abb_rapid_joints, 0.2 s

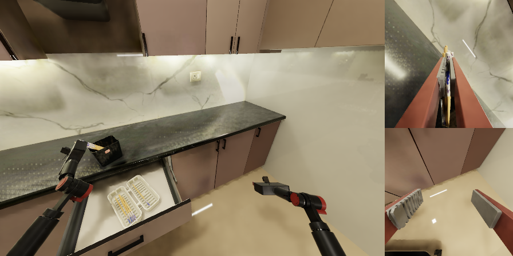R joints 112 -77 -86 -76 17 53 -9, 605 -404 -131, 73 0 -69, 0 -100 1, 70. L joints -94 -69 97 -109 45 52 -110, 625 639 162, 84 54 -7, 40 -53 75, 5. Torso joints 497. Base. Camera 100 1 580, 86 3 -51, 2 -100 -2
T_ROB_R: MoveAbsJ [112.2,-76.9,-85.9,-76.4,16.8,53.4,-8.8], vmax, fine, tool0;
T_ROB_R: g_MoveTo 70.0;
T_ROB_L: MoveAbsJ [-94.5,-69.1,97.3,-108.8,45.5,51.6,-109.9], vmax, fine, tool0;
T_ROB_L: g_MoveTo 4.8;
Set_torso [497.1];
Set_base [0.0,0.0,0.0];

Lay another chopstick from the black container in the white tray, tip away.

T_ROB_L: MoveAbsJ [-94.3,-67.0,96.1,-110.9,42.0,52.6,-108.1], vmax, fine, tool0;
T_ROB_L: g_MoveTo 0.0;
